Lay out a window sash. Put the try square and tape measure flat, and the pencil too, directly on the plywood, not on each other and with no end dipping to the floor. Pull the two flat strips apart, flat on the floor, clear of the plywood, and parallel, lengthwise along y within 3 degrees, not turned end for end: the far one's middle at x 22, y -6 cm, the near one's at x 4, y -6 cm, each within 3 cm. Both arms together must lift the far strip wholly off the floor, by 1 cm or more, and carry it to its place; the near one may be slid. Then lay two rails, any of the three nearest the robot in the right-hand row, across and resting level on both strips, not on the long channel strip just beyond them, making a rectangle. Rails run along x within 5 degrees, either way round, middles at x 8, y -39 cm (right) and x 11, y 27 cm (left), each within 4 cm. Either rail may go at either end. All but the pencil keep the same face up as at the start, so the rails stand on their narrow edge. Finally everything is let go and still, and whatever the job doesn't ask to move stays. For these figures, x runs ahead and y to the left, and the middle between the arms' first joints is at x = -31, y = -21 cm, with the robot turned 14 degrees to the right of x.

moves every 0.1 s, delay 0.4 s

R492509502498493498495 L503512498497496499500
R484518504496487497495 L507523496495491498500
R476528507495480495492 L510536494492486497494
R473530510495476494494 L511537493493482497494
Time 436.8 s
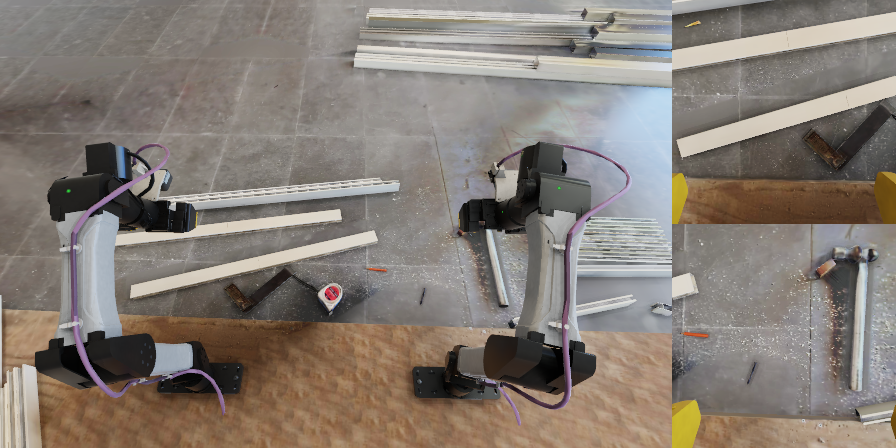C555 R579651354503589545600498498093 L403650355500590544600501498093

R473530512496474493491 L509534493495480497493
R474529513497473492494 L509532494496478498500
R475531514497473492492 L508533495496477498494
R475532514496473492494 L509534495495477498500
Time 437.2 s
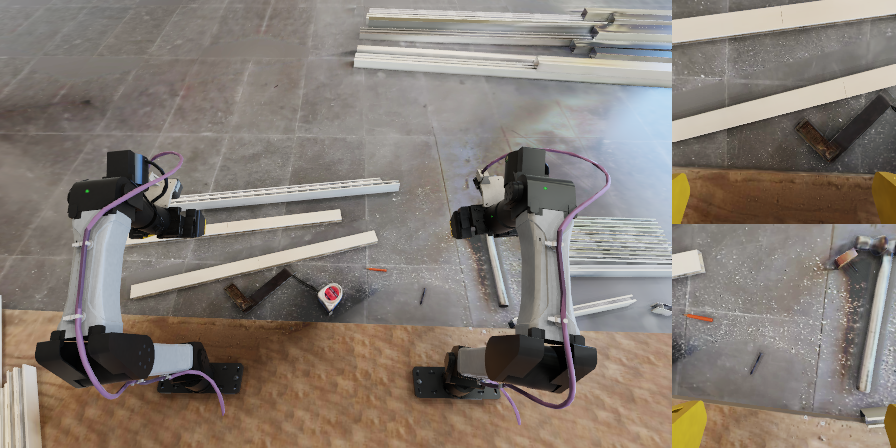C555 R574658354498592539599498510085 L407660354501594534600498503090

R475532514496473492491 L508535495495477497494
R474533514496473492494 L509536495495477497500
R474534512496473492491 L510539495494477497494
R474534512496473492494 L510541495492478497500
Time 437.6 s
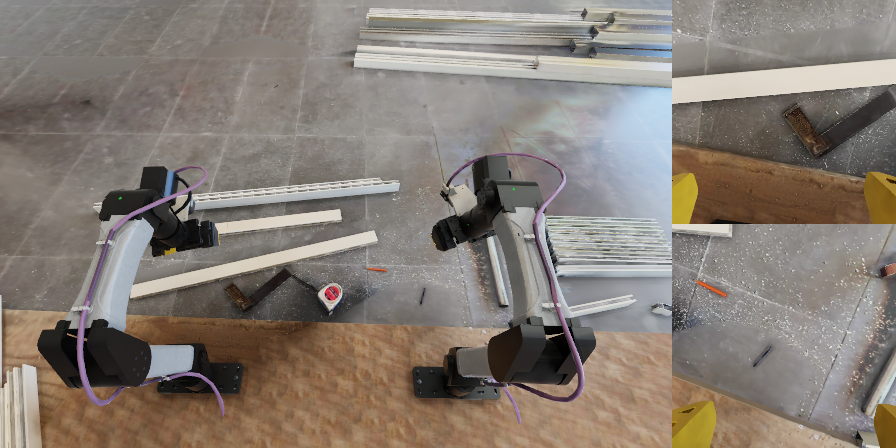C555 R564668356493595532593495537075 L411673351498597524598497520082

R474533512496472493491 L510542496491478498494
R474533512495472493494 L510543495491478498500
R473534511495472493491 L512543494491478497494
R473535509495472492494 L512543493491478497500
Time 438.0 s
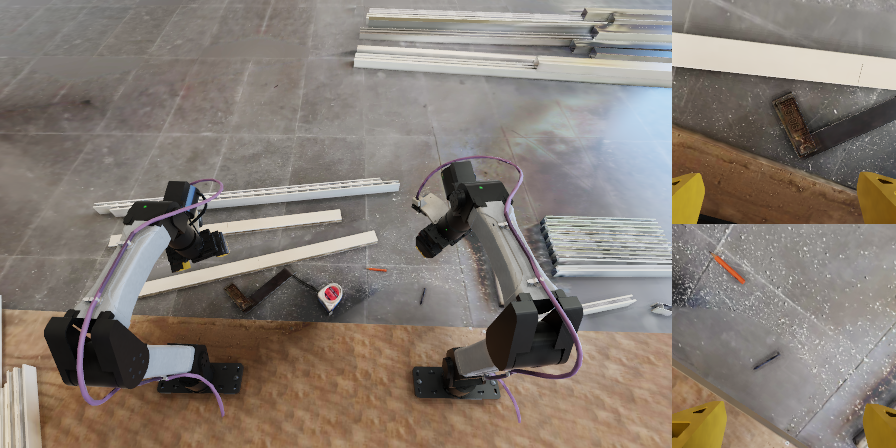C555 R555679359491597523579493561064 L415684349498599516592496538075

R473535508495472492492 L514543493492480497500
R474536508494472493494 L516543492493482497500
R474536508494472493491 L517540492495487497500
R475534509494472493494 L517536492497491497500
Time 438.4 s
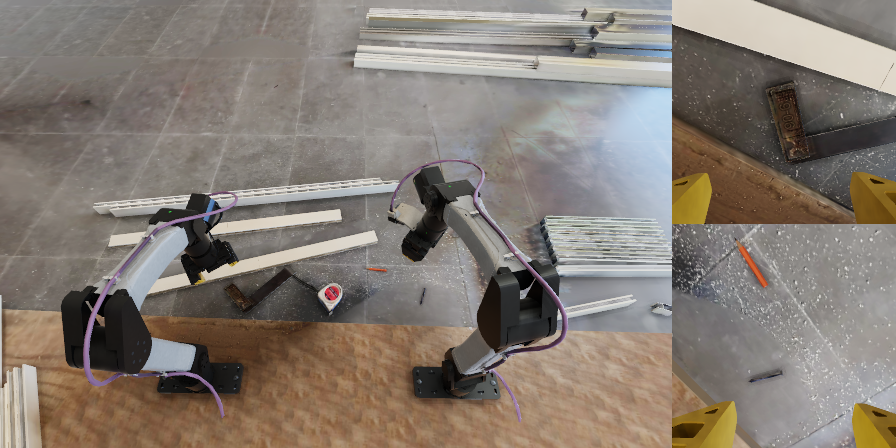C555 R546689362491599515559493580053 L419698348498600505583499556067

R482520509497480495500 L513524494499494498500
R484515510499483496500 L509513496499496498500
R486512510500486497500 L505505498499496499500
R485515508499487497500 L502504495498497499500
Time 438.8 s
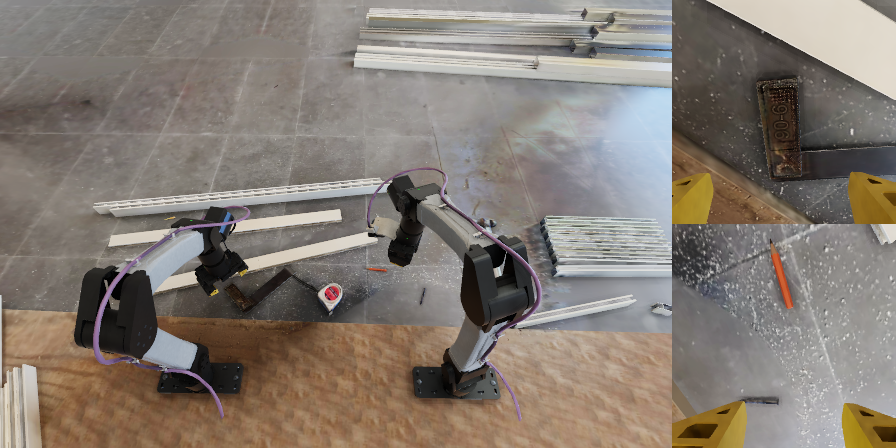C555 R537702363495600504535498594043 L423711347498600499575502567066

R487514506498489497500 L501504493496498499500
R490512505499493498500 L501504492496499499500
R493509505500495498500 L501504491496499500500
R493508504501497499500 L500502492497499500500
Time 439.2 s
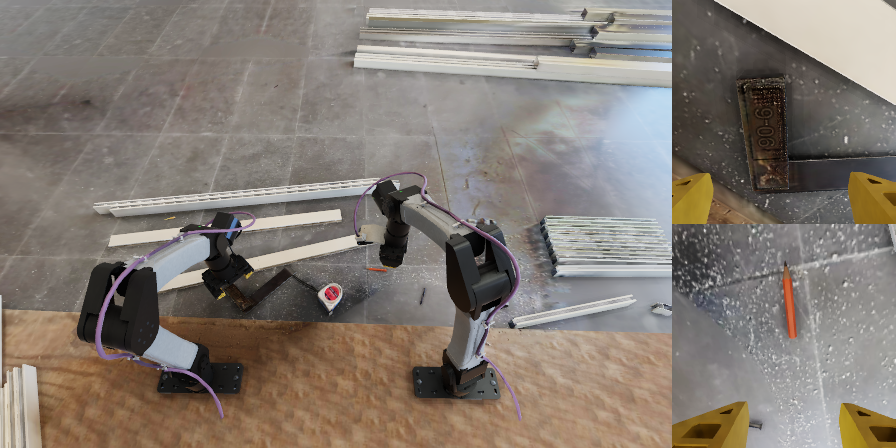C555 R532708365497600502519499598042 L425715347500600501572499569066

R494509503500497498500 L500501494
R494510502499497498500 L499500495
R495512500499498498500 L499500496
R495511500 L499500496
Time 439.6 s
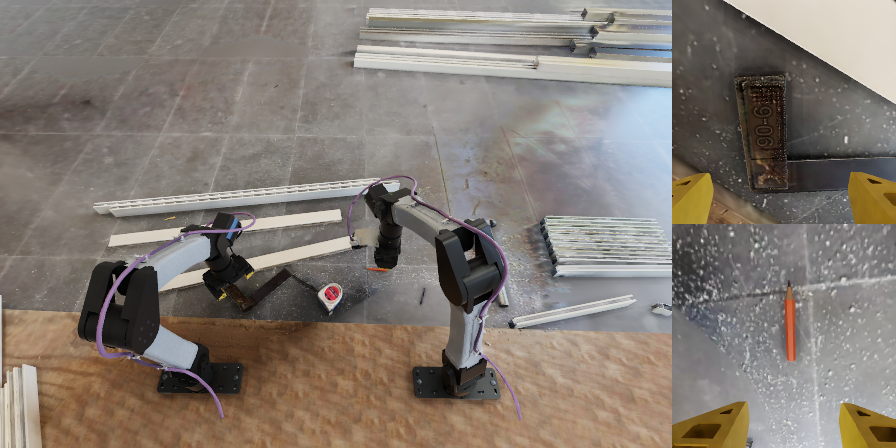C555 R529712366498600501514500599042 L425716347500600500572500570066

R496508500 L499500497
R498508498498499498500 L499500498
R500507496497499498500
R501506496497499497500
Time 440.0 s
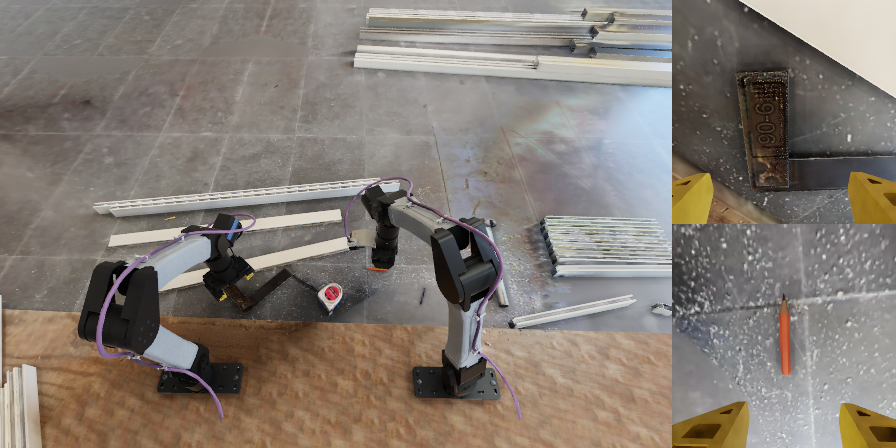C555 R527715368498600502512499599042 L425716346501600499571500570066

R500505496497499498500
R501505496497499498500
R500504496498499498500
R500501497
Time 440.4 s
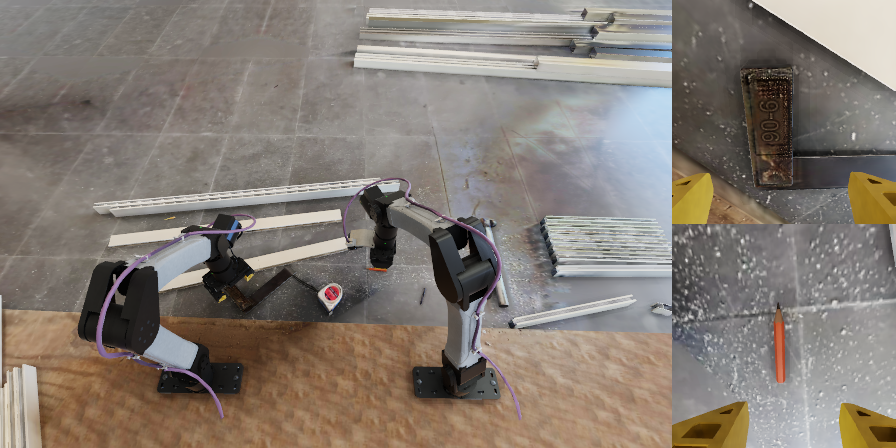C555 R526715368497600503512498599042 L425716346500600498571501570066

R500499497
R501499498
R502499498
R502499498
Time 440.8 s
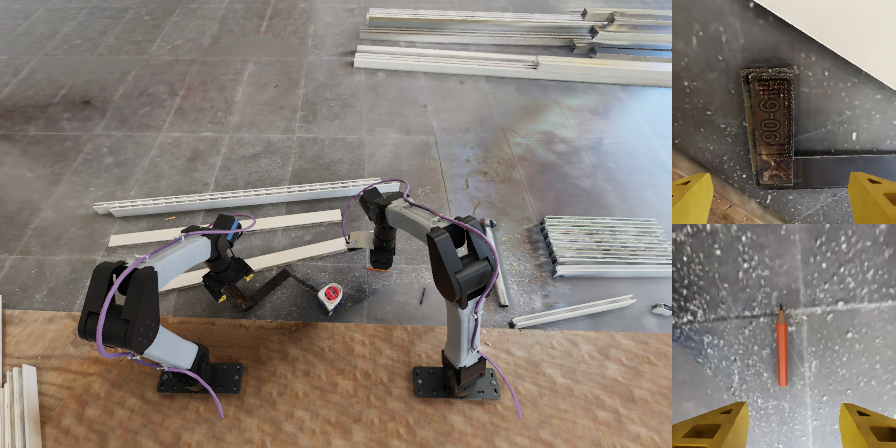C555 R526717368498600501511499599042 L425716345500600498571501570066

R502499498
R501499498
R501499498
hold
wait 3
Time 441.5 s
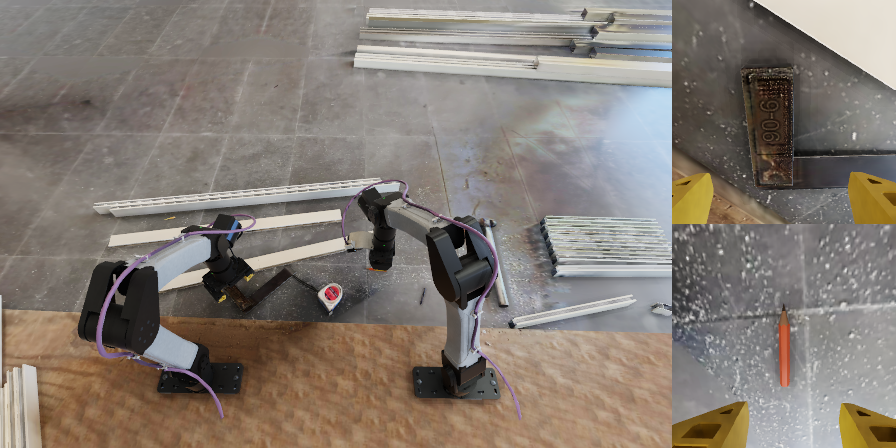C555 R526717367499600501511499599042 L425716345500600498571501570066

hold
R499509499 L497509498
R498519496 L494519497
R498529496 L495529498
R498538497 L497533505
R497535501 L499528511504501499500
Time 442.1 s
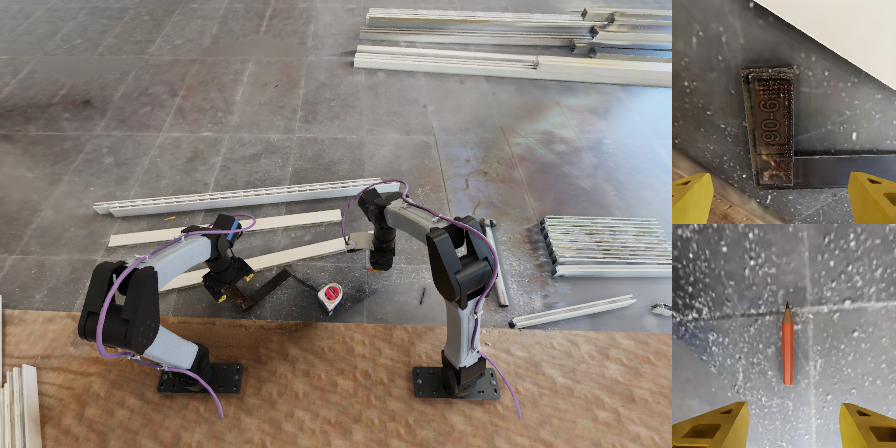C555 R526717367499600500511500599042 L425716345500600498571501570066

R496529505503500501500 L500521514505501499500
R495519506504500502500 L501511516506501499500
R495513506504501502500 L501506514506501499500
R496511504503500502500 L500504511505501499500
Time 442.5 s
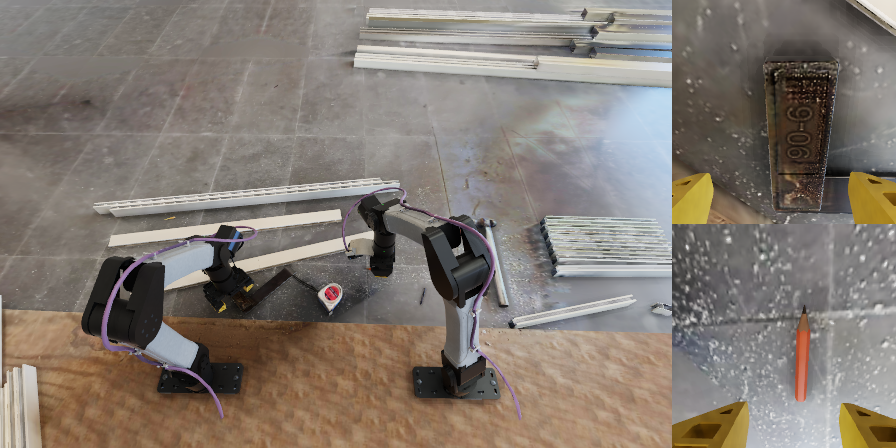C555 R527723364501600497510503599042 L424724341499600493571505570066

R497511502 L500504508503501499500
R498511501 L500503507503501499500
R498511500 L499502507
R498509500 L499502506
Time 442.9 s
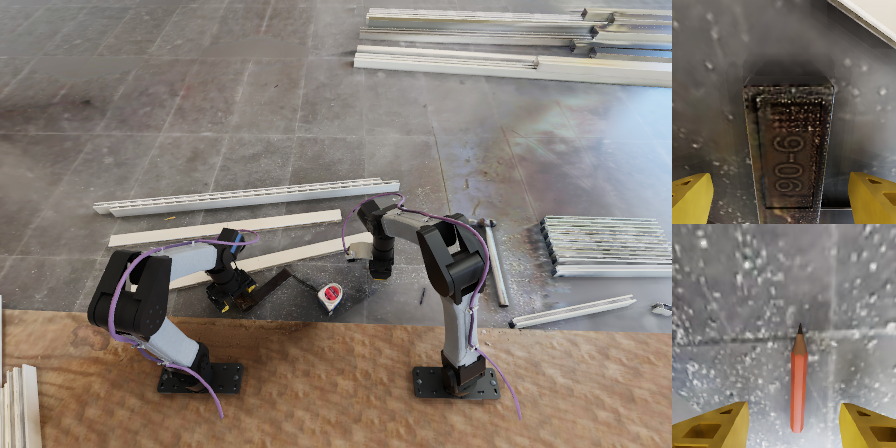C555 R527727365500600499510501599042 L424728342500600495571503570066

R498509500 L499502506
R498509500 L499502505
R498507500 L500501504
R498504501501501500460 L500501502500501500460
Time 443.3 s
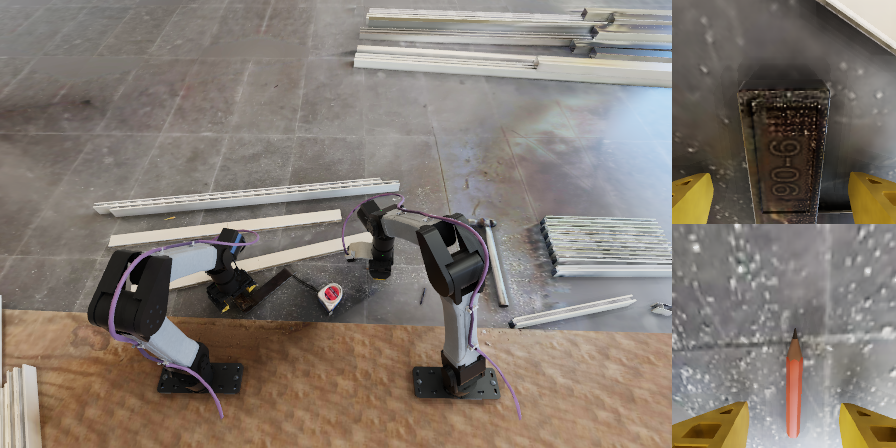C555 R527728366500600499510501599042 L424728343500600496571503570066

R499503500501501500460 L500500501500500500460
R500503497499501500480 L500500500500500500460
R500503496498500500495 L500500500500500500469
R500502496498500500495 L500500500500500500469
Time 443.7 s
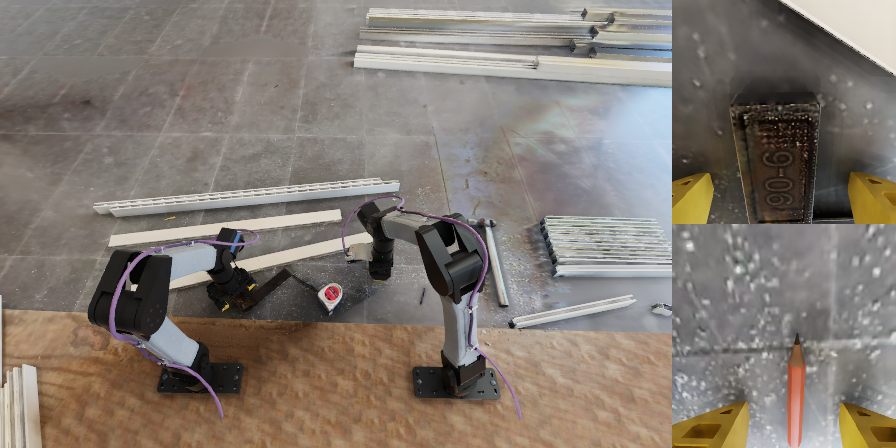C555 R527729366500600501510500599031 L424729344501600498572501570057

R500502496498500500495 L500500500500500500469
R500489496 L500486500
R501475496 L500473500
R501462496 L500459500
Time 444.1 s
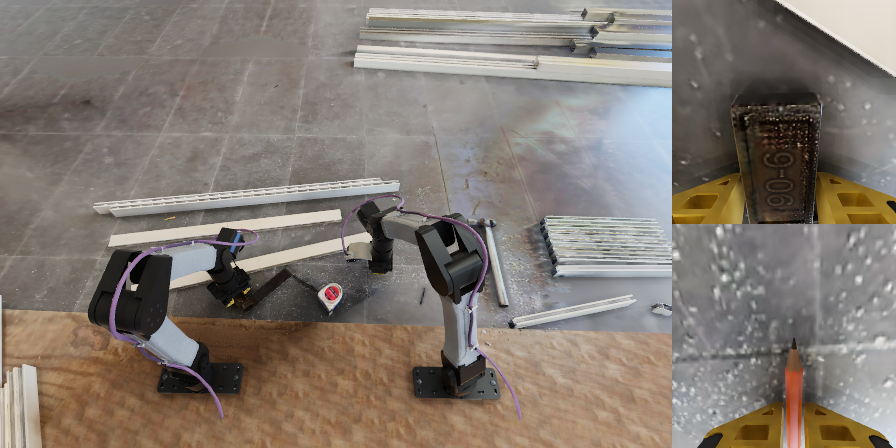C555 R526729367499600502510498599006 L424729344501600498572501570032

R500449497 L500447502
R498450502 L501455505
R498457503503501502495 L500469502
R499467501503501502495 L499482497
R500473501 L499486497
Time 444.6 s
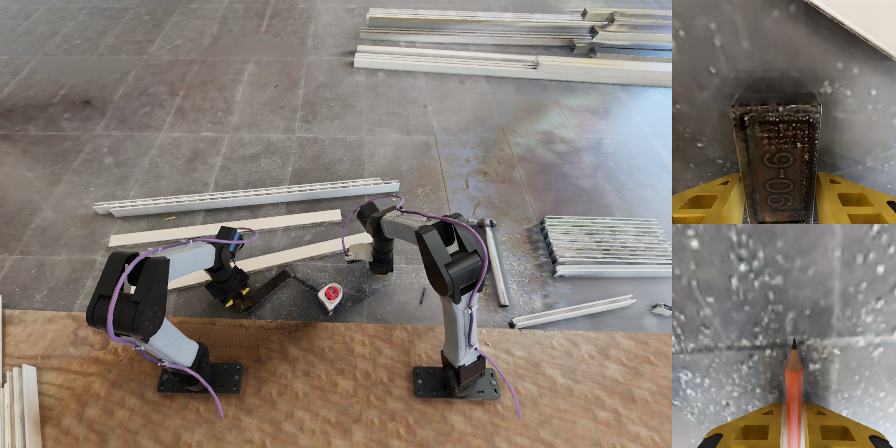C555 R527728365501600498510502599006 L424725343500600496572503569032

R499474503503500502495 L500486501
R499474504503500502494 L501486503
R498476505504500502494 L501486505
R498482505503500502494 L501489506503500500490
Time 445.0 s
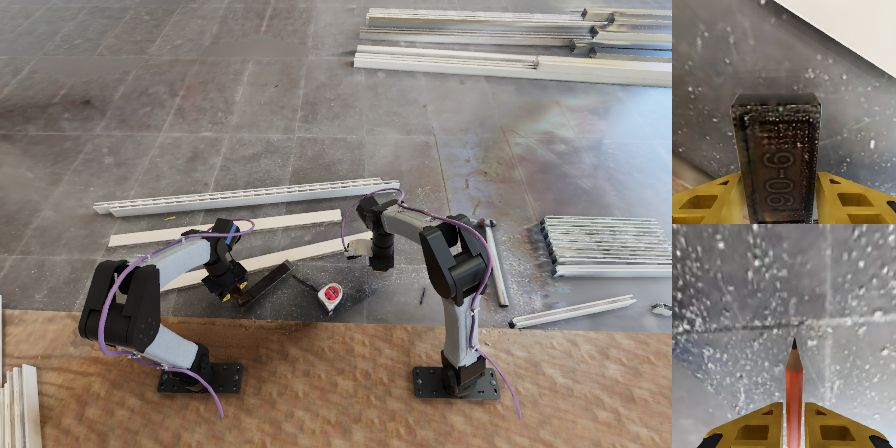C555 R527723365501600498511502599006 L424719344500600496572502569032

R500492501 L501494503
hold
R501503499
R500503500
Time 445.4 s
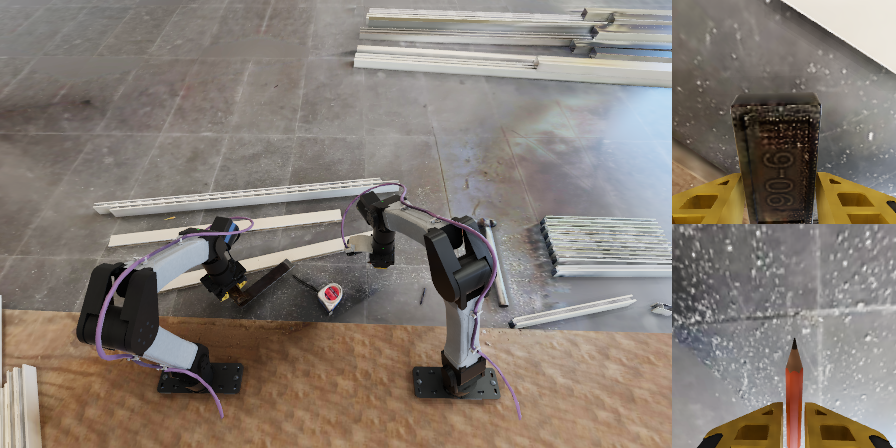C555 R526718366500600500511500599006 L424716344500600497572502569032

R500503500
R500503501
R500503501
R500503501
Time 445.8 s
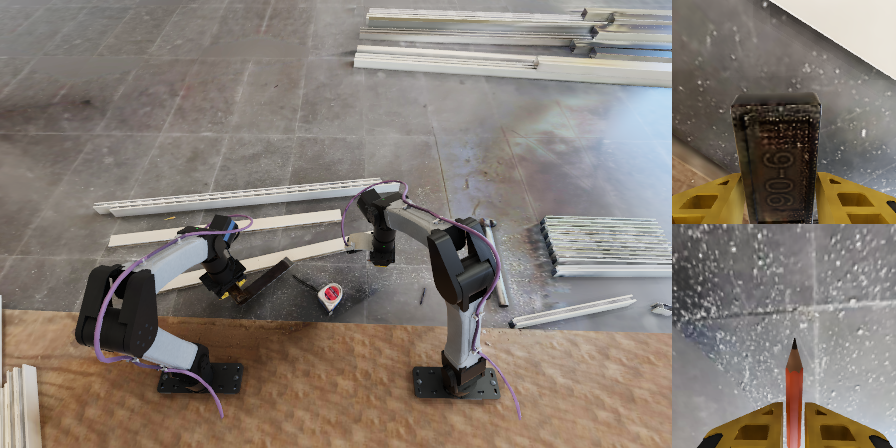C555 R526716366500600501511499599006 L424715344500600498572501569032

R500503500
R500503501
R500503500
R499502489 L507500491500505499490
R497502477 L515500481500511499490
R497501464 L522500469500517500490
R493495460 L524504459498521501490
R490491463505501502494 L523506455497522502490
R490492465506502503494 L521506454496522502490
R491495464505503502494 L520506455496522502490
R492496463504503502494 L519506455496521502490
R492496463504503502494 L518506456496520503490
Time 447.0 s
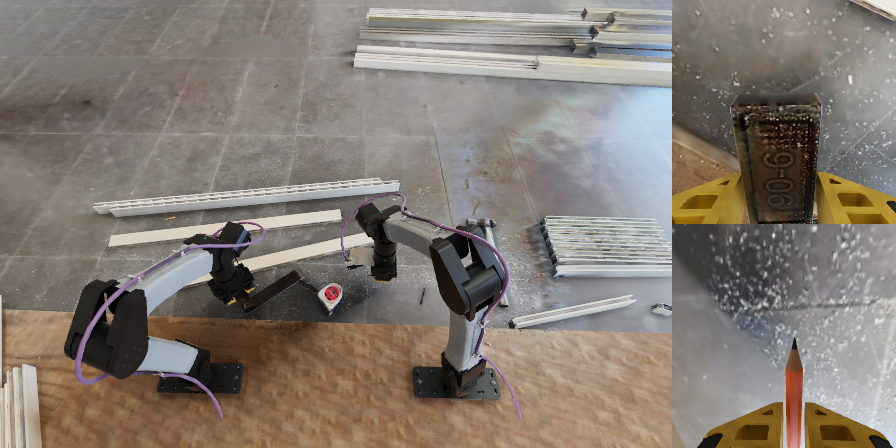C555 R527717353502600496509504600006 L432713337502600502583498556032

R493496463504503502494 L517506456496519503490
R493497463504504502494 L517507457496518503490
R493498462504504502494 L516507457497517504490
R494498462503504502494 L516507458497517504490
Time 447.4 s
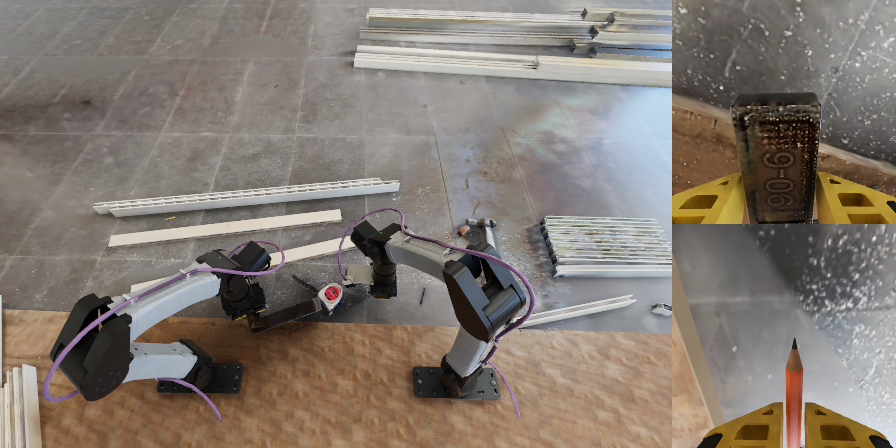C555 R525716340502600497508503600006 L442712325502600501595497531032

R494498461503504502494 L515506459498517504490
R495505464503505502494 L515506461498516504490
R496513465502505502494 L517506462498516504490
R498522476502506502494 L518510467499514504490
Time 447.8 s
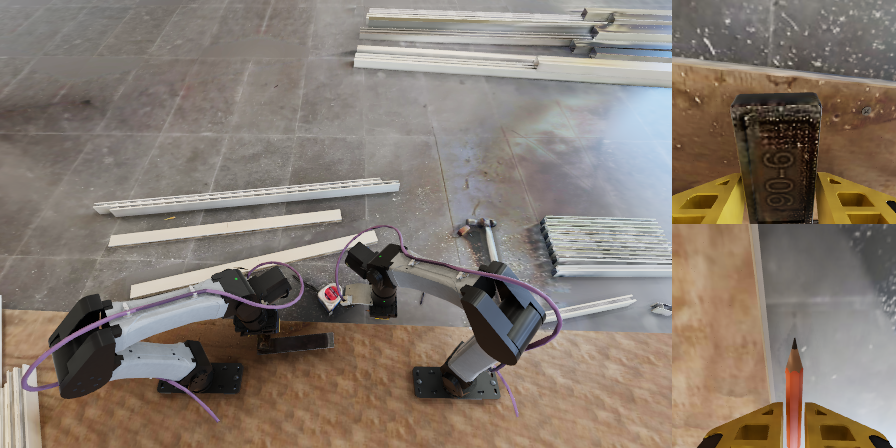C555 R523715326502600498507501600006 L451712312502600500600498505032

R496524487503506503494 L520512473499511503490
R493519496503505504494 L519512481500507501490
R492515501504504504494 L517516488
R492513503503502504494 L514517493
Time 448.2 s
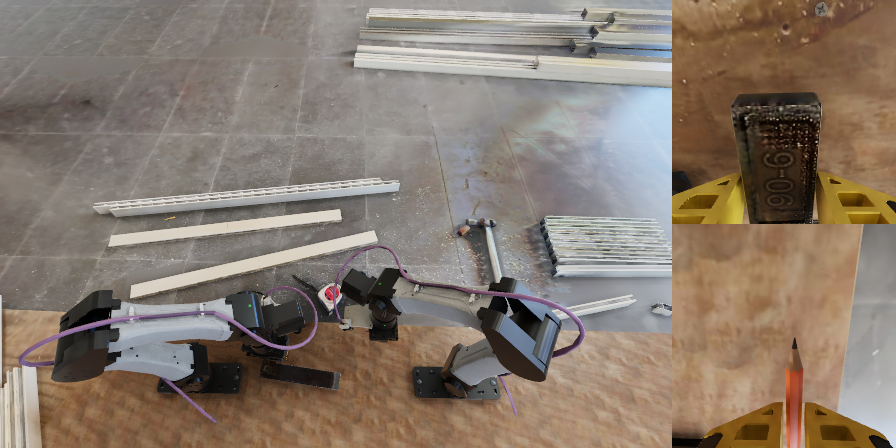C555 R523717313503600499506501600006 L456713298500600499598500482032

R495514502502502502494 L511519496
R497513501 L507519496
R498512501 L503519496
R498509500 L499520496
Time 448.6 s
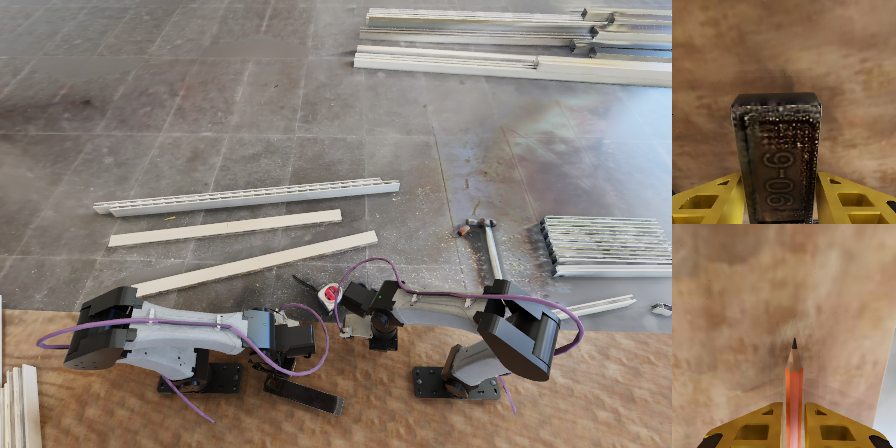C555 R523722311501600500509500600006 L460716292498600499596502472032

R499507500 L496521497
R499506500 L495521498499499503490
R499506500 L495521498
R500506499 L495518498
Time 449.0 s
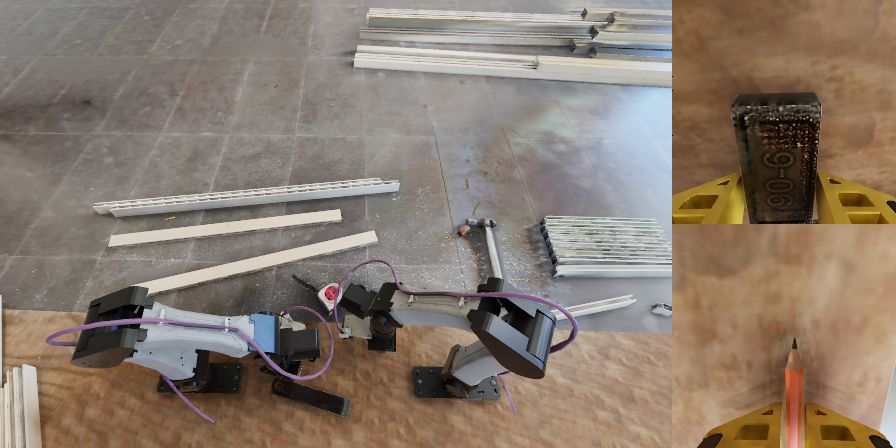C555 R522724311501600500510500599006 L464718291501600499596499472032

R500505499 L495515499
R500503500 L495513499
R501503499 L494512499
R502503499500499499525 L493512499500500503526
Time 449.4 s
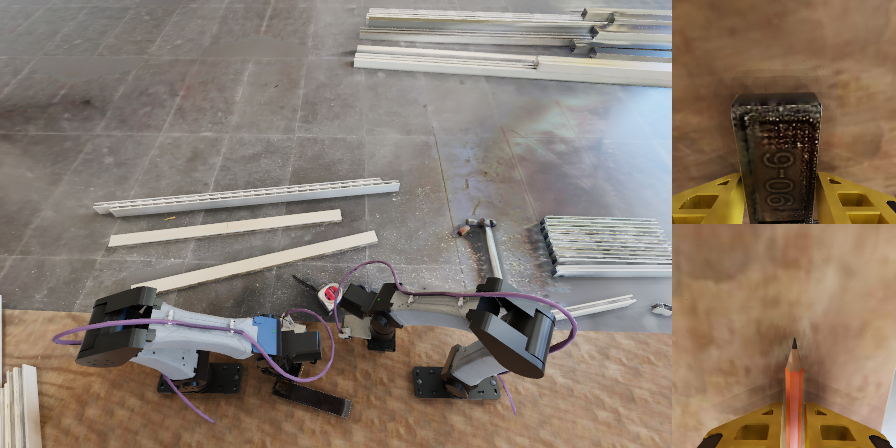C555 R522725311500600500511500599006 L464721291501600499596499473032

R502503499500499499525 L493512499500499503526
R502503500501499499519 L493510499500499503523
R503503505 L495507499
R503503505 L496504499
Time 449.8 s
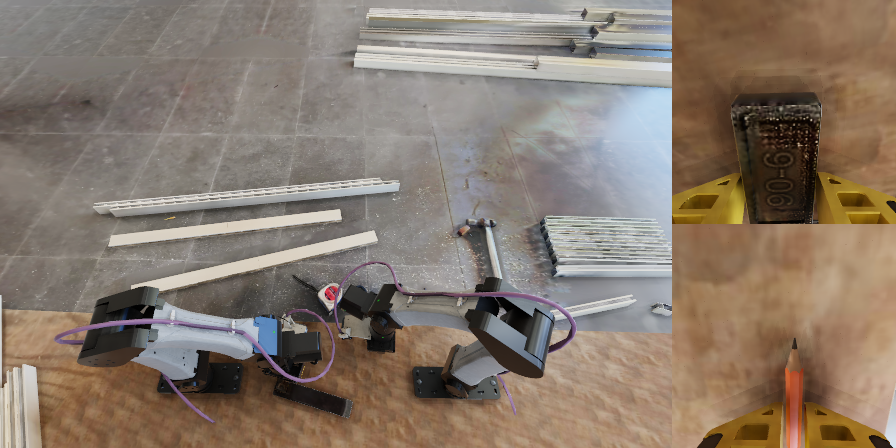C555 R522725311500600500511500599009 L464722291501600499596499473033

R503503505 L498502499
R503503505 L498502499
R503503505 L498502499
R503503505 L498502499
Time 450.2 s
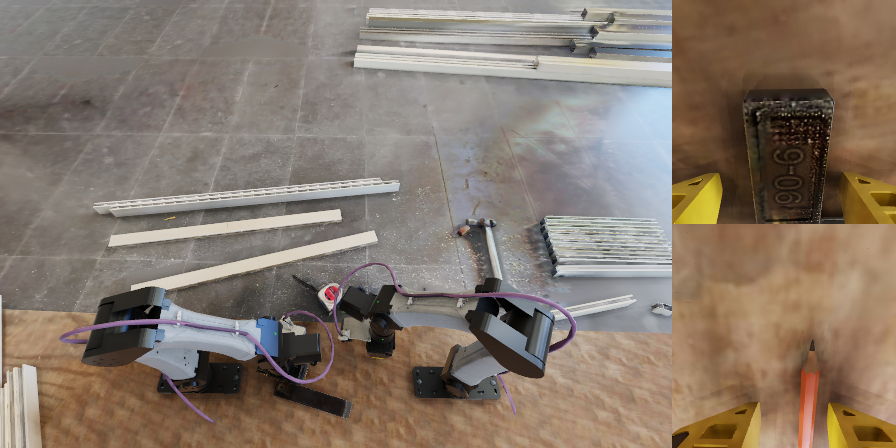C555 R521725309500600498510502599029 L463724291499600499596500473057

R503503505 L498502499
R503503505 L498502499
R503503505 L498502499
R503503505 L498502499
R503503505 L498502499
R503503505 L498502499
R503503505 L498502499
R503503505 L498502499
R503503505 L498502499
R503503505 L498502499
R503503505 L499497499
R503503505 L500491499
R503503505 L500483499
R503503505 L501475499
R503503505 L500461503500502500500
R503503505 L498451506500503499500
R503503505 L494455507500503500500
R503503505 L487467519500509502500
R503503505 L481479530500514504500
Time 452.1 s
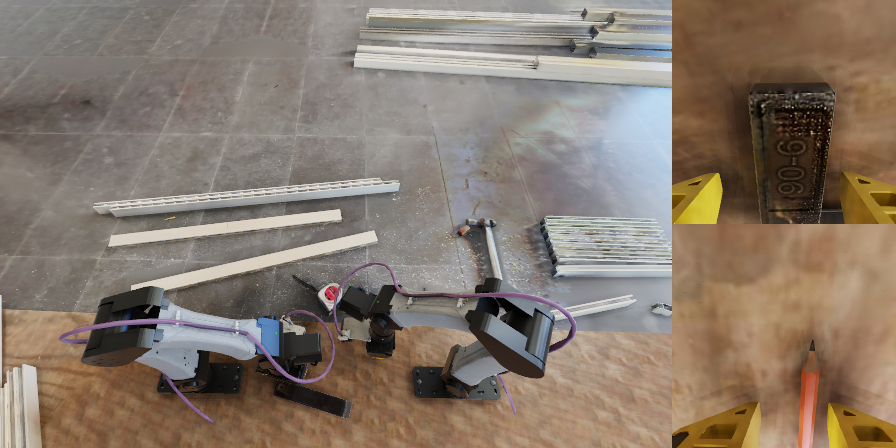C555 R521725309500600498510502599030 L463722291498600499596502473057

R502497506 L479485539500518503500
R501492506 L483486541500523501500
R501484507 L486486541500526499505
R499477508 L487487542500527499505
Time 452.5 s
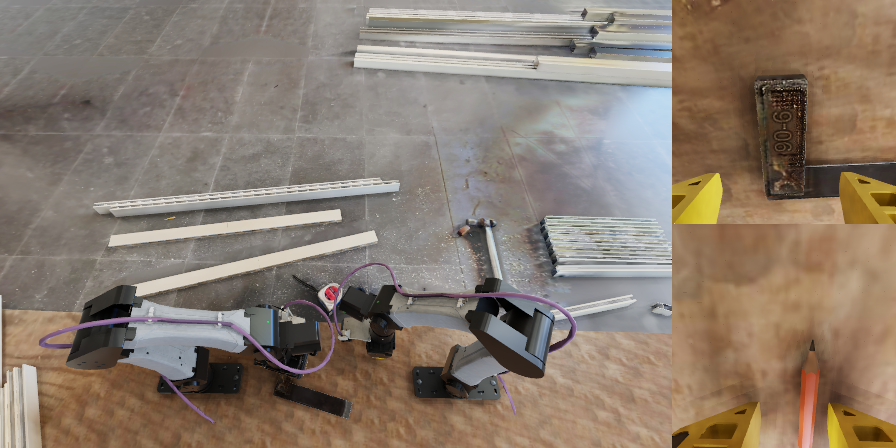C555 R521725309500600498510502599030 L463712294500600499596500472057

R498462509503502500500 L489487541500527498500
R498450510502504500500 L490488539501527499500
R501453508502504499500 L492491529500523500500
R498464515501511498514 L492492530500523500500
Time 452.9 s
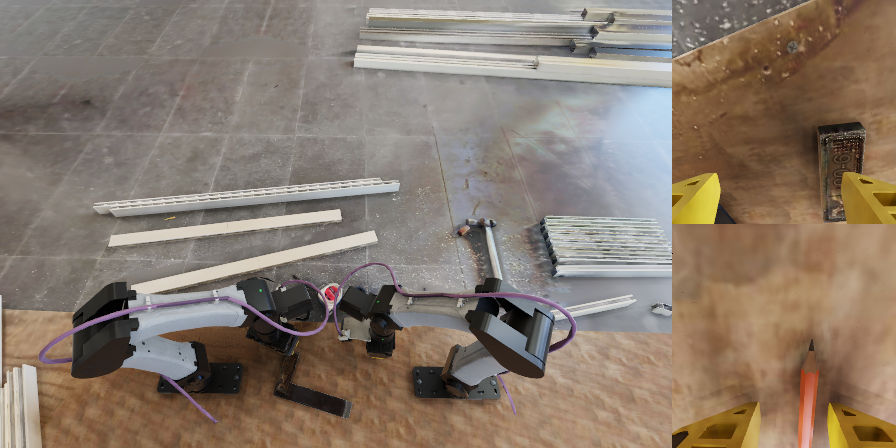C555 R521724309500600498510502599030 L457712307497600498592502460060

R495475522500518496514 L491492536500523500500
R488481532500524496518 L489491543501524499500
R483486536500526496511 L489492545501525499500
R482489537500527496516 L490492545501527499505
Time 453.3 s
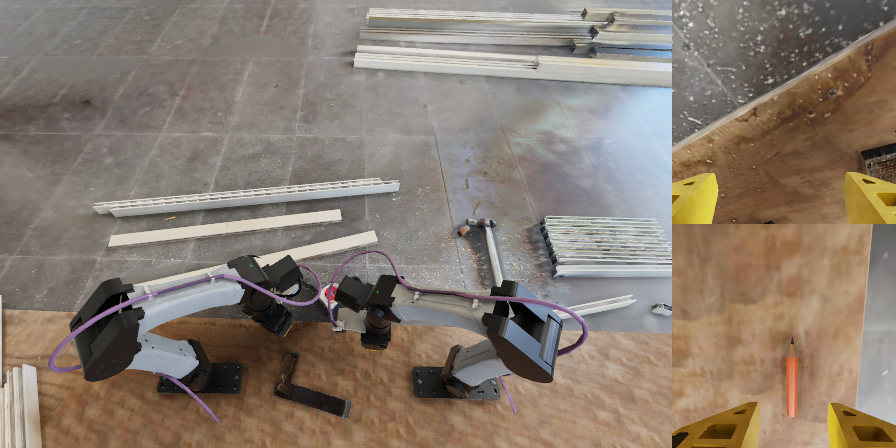C555 R517714312496600501512500599033 L453710318498600498583501444061

R482489537500528497511 L491492546501527499505
R482488538500529497516 L491492547502527499500
R483488538500529497511 L490492548502526499500
R483488538500529497516 L489492548502526499500
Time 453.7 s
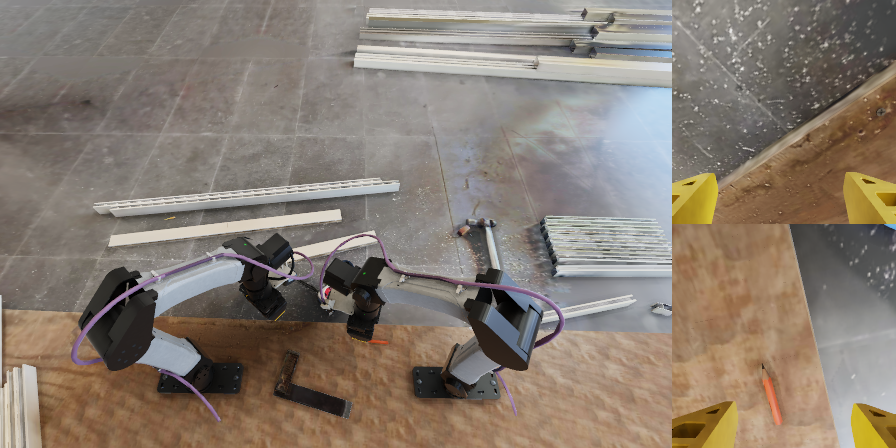C555 R510711320497600500532500595056 L448710330497600497573500432063

R484489537499529496511 L488492548502526499500
R485494536499528496514 L487492547502526499505
R488499534499526496509 L487493545501525500505
R497500523499519496505 L490493531500520500500
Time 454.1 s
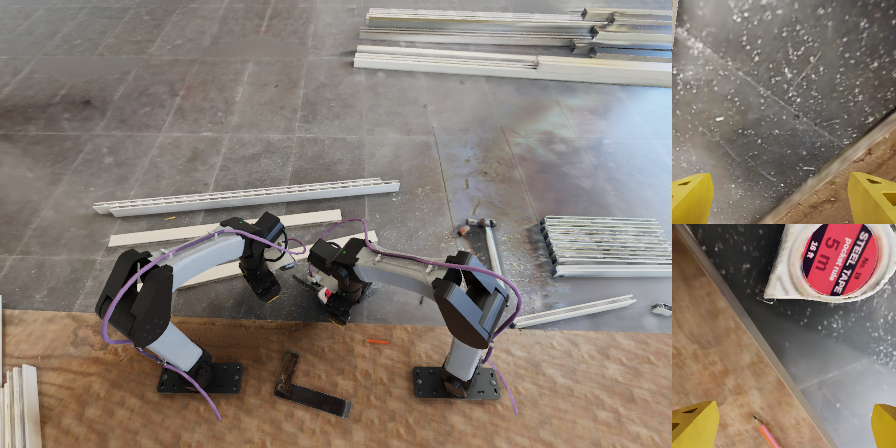C555 R500710331497600501555501583076 L444710344497600497558499419066

R502505516499512496500 L490497525500517501500
R505507513499507496500 L490499520499515501500
R503509514500505497500 L490501523499513501500
R502507514501504497500 L491500519499511501500
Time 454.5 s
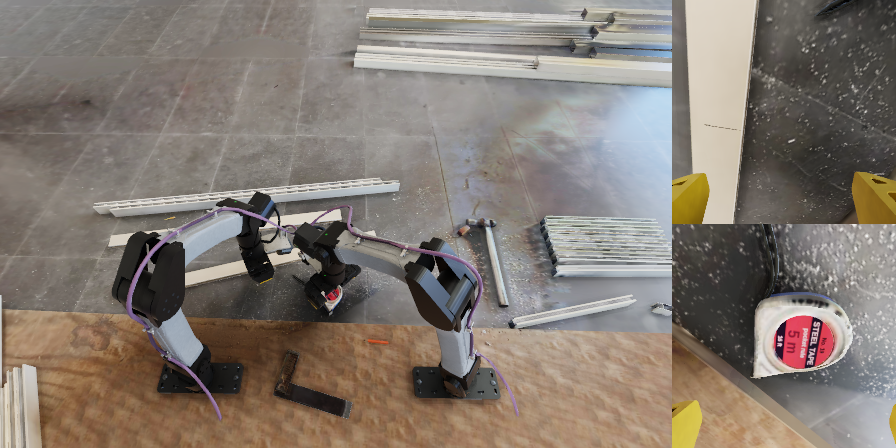C555 R492710342497600501574501568092 L440710359499600500542501409070

R502500514502503499500 L492501514499508501500
R501495514503502500500 L494502510500506500500
R500493515503502501500 L495503510500504500500
R500493515503502501500 L495503511501503500500
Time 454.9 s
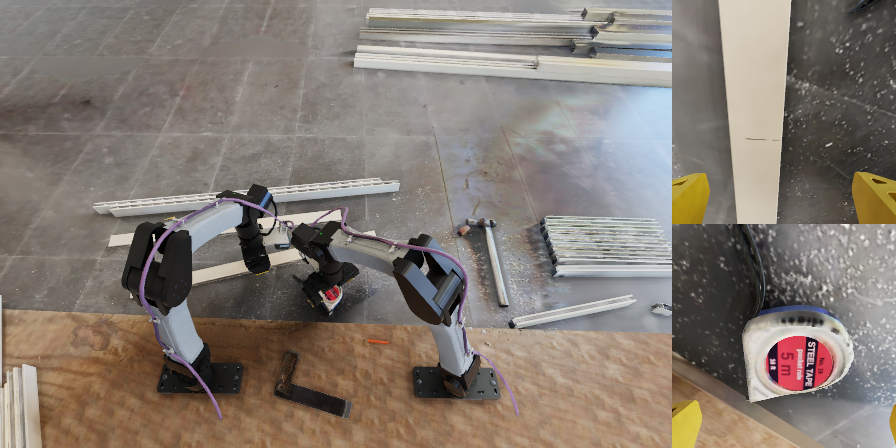C555 R491715343501600499578500563092 L438712365499600500531500405070

R500493515503502501500 L496504512
R501495512503501500500 L496504513502502500500
R502498506 L496505513
R503500501 L496503511
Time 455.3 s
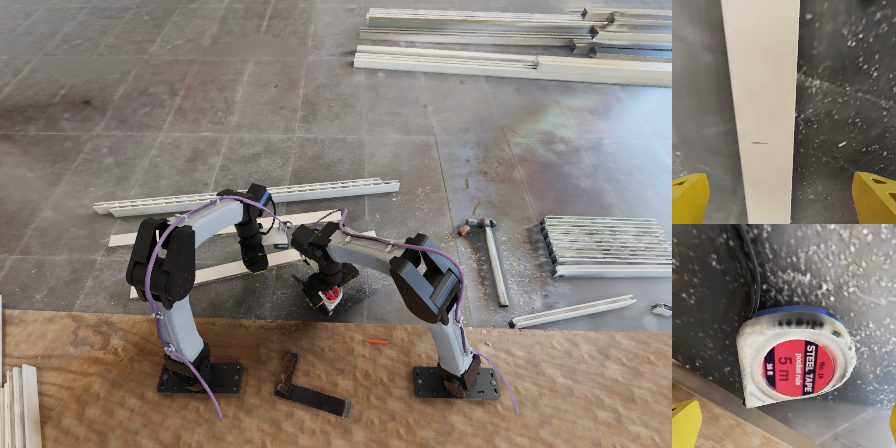C555 R491716343501600498578500562092 L436714367498600498527499404070

R502501500 L496500510
L496498508
L496497507
L496497507
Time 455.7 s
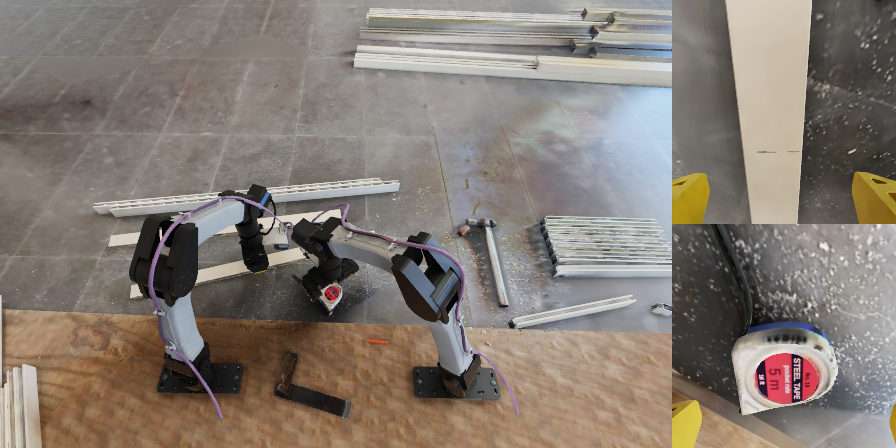C555 R491714346500600501579500561092 L436716368498600498527499404070

L496497507
L497497506
L498498505
L499498502
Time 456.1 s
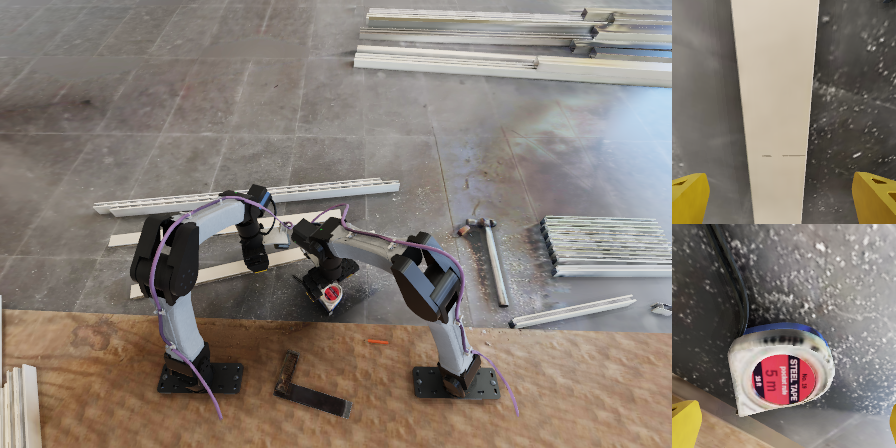C555 R491714346501600501579499561092 L436717369498600499526499404070

hold
hold
hold
R499509495 L497509497
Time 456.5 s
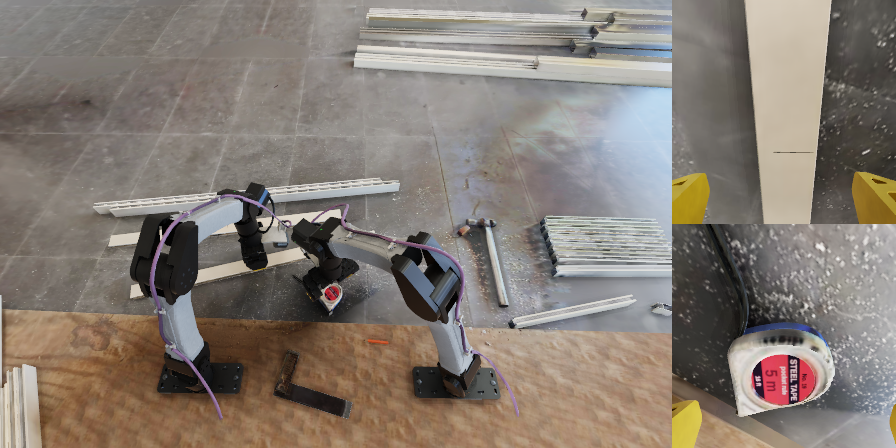C555 R491714346501600501579499561092 L435716370498600500525500403070

R498519492 L495518494
R498530492 L495528493
R498539493499499500500 L495537491
R496535495 L498533494
R493527497 L499527497
R492515499502500503500 L500516499
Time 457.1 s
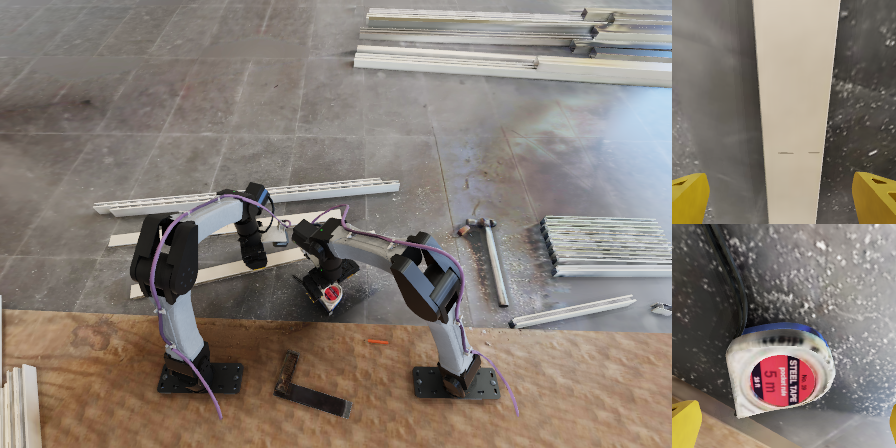C555 R492716346501600501579499561092 L435718371498600501525501403070

R492509499502500503500 L500510498
R494507497 L499508496
R495506496 L498507494
R496506495 L498507493
